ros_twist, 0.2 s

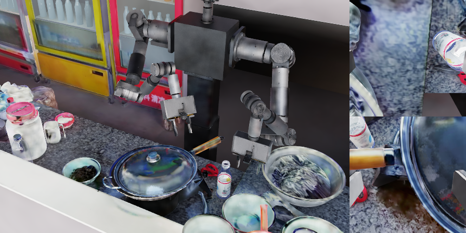R 408 84 295, 41 43 -81, 80 -60 8, 66. L 459 417 257, 2 -2 -100, 1 -100 2, 80. Camera 1718 737 1381, -73 -39 -56, -47 88 0

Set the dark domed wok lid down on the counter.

right_twist: {linear: {x: 0.082, y: -0.023, z: 0.076}, angular: {x: 0.03, y: -0.06, z: -0.13}}
right_gripper: {position: 0.066}
left_twist: {linear: {x: 0.000, y: 0.000, z: 0.000}, angular: {x: 0.00, y: 0.00, z: 0.00}}
left_gripper: {position: 0.080}
